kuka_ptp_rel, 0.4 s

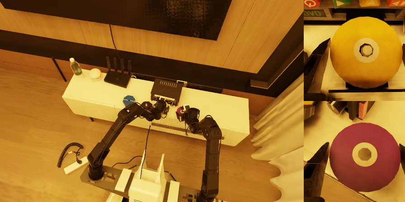R joints 23 114 -58 -47 1 -12, 484 -116 58, 72 40 -57, 49 -87 -1, 80. L joints -40 129 -88 -30 36 -5, 511 35 35, 78 -6 -62, -6 -100 1, 80. Camera -202 -51 1320, 49 12 -86, 24 -97 1

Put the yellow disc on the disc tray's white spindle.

R: GRIP(39.3)
L: PTP_REL {A1 0.23, A2 0.60, A3 -0.29, A4 -0.31, A5 -0.26, A6 0.05}
L: GRIP(39.3)
